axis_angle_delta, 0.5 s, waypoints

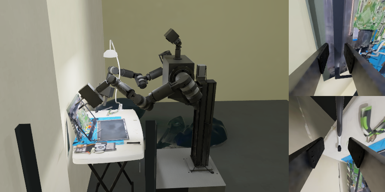R 650 -267 65, 28 25 -93, -67 74 0, 46. L 769 134 212, 79 -1 -62, -62 1 -79, 29. Base. Head 0 46. Camera 428 1773 871, -6 -94 -34, -100 7 0

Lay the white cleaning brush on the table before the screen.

right position: 0.0 0.0 0.0; rotation: -0.33 0.79 -0.52 0.5; gripper: 4.6
left position: -1.9 0.0 1.5; rotation: -0.02 -0.83 0.56 0.6; gripper: 3.8
head: 0.0 -0.1
